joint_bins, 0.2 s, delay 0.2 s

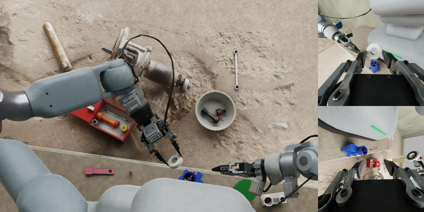R joints 16 14 -108 110 -68 32 24, 166 -142 359, -16 81 -57, 4 58 81, 63. L joints 4 -39 63 -101 -35 -26 70, 178 12 460, -66 -64 -40, -64 75 -16, 45. Camera 100 44 1551, 21 3 -98, 14 -99 0

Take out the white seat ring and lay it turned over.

109 142 132 123 131 91 167 155 137 141 127 131 95 119 134 0
